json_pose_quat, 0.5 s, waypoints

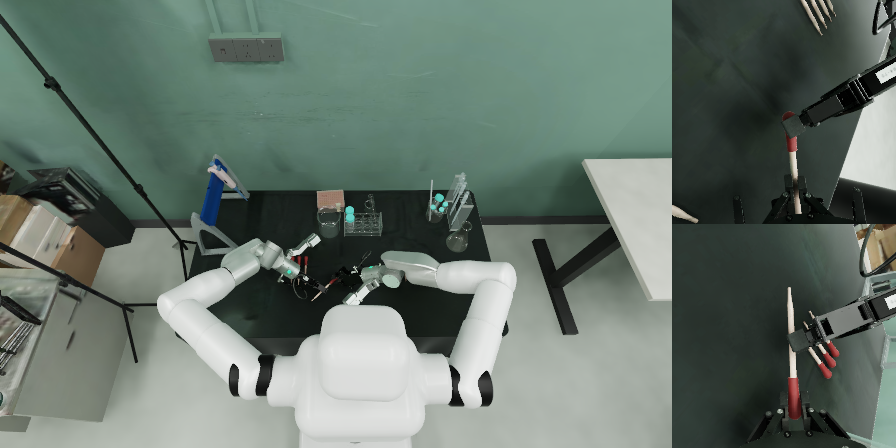R 397 68 61, 15 77 -62, 46 50 73, 13. L 357 116 63, -16 -68 -72, -51 -57 64, 5. Camera -120 35 1283, 53 3 -85, 4 -100 -1
{"right": {"position": [0.397, 0.068, 0.061], "rotation": [0.038, -0.246, -0.865, -0.435], "gripper": 0.013}, "left": {"position": [0.357, 0.116, 0.063], "rotation": [0.374, 0.884, -0.278, 0.029], "gripper": 0.005}}

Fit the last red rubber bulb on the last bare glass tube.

{"right": {"position": [0.388, 0.076, 0.061], "rotation": [0.039, -0.246, -0.865, -0.436], "gripper": 0.000}, "left": {"position": [0.358, 0.116, 0.063], "rotation": [0.374, 0.884, -0.278, 0.030], "gripper": 0.000}}
